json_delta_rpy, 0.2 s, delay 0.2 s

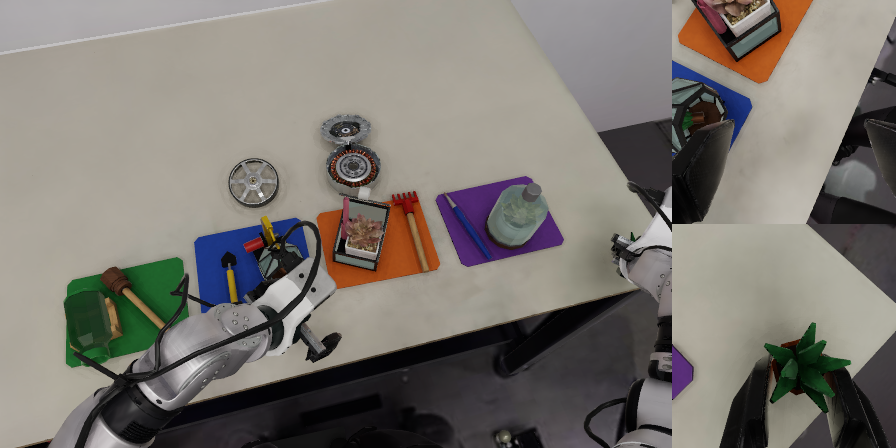R 289 -448 42, 45 -45 -77, -69 -72 1, 32. L 273 46 105, 32 -54 -78, -88 -47 -4, 82. Camera 68 60 712, 47 -10 -88, -20 -98 0

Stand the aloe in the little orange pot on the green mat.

{"right": {"position": {"x": 0.7, "y": 2.9, "z": 0.0}, "rotation": {"roll": 0.0, "pitch": 0.0, "yaw": 0.4}, "grip": 0.00}, "left": {"grip": 1.00}}
